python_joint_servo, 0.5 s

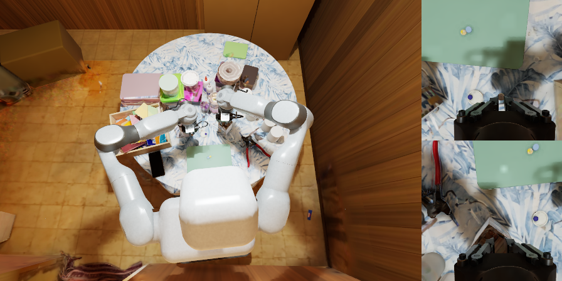R joints 49 66 -111 83 3 31 -47, 520 -139 141, 1 0 -100, 12 99 0, 19. L joints -31 -67 82 -87 8 -21 67, 478 50 137, -1 0 -100, -8 100 0, 11. Camera 19 -28 1360, 32 -2 -95, -10 -99 -1
right.servo_j([0.858, 1.154, -1.936, 1.447, 0.052, 0.545, -0.829])
right.gripper.move(0.019)
left.servo_j([-0.541, -1.171, 1.438, -1.516, 0.142, -0.374, 1.162])
left.gripper.move(0.011)

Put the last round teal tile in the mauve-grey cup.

right.servo_j([0.859, 1.181, -1.893, 1.749, 0.340, -0.061, -0.878])
right.gripper.move(0.020)
left.servo_j([-0.479, -1.183, 1.462, -1.266, 0.277, -0.644, 1.027])
left.gripper.move(0.008)
